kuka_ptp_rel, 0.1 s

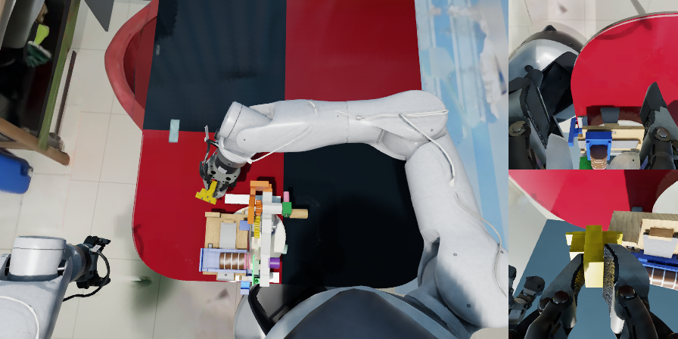R joints -4 -53 -2 -86 118 57 -12, 435 -34 156, -3 55 -83, -82 -48 -29, 15. L joints -41 -64 68 -84 -107 44 -23, 462 280 171, 0 0 -100, 74 -67 0, 79. Camera 253 -33 994, 17 -14 -97, -64 -77 0

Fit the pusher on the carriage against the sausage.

R: PTP_REL {A1 3.58, A2 -1.66, A3 -3.97, A4 0.19, A5 -3.32, A6 -0.19, A7 5.04}
R: GRIP(0.0)
L: GRIP(79.3)
